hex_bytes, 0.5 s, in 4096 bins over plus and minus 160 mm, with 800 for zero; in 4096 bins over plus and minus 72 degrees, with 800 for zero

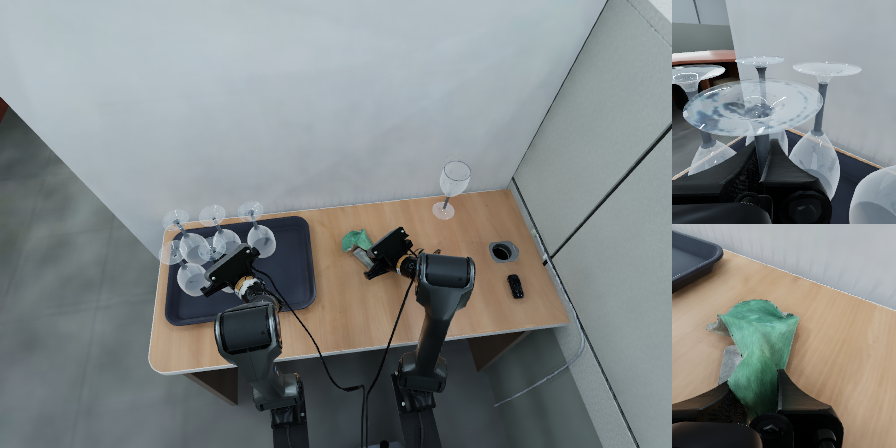R 83 1024 553, -50 62 61, 77 0 64, 25. L -328 902 482, -68 21 70, 72 0 70, 8. Camera 1047, -2 84 54, 100 3 0

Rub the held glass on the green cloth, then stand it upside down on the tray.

8037FC8018017FF7FD5908007F17F780C7FC801843
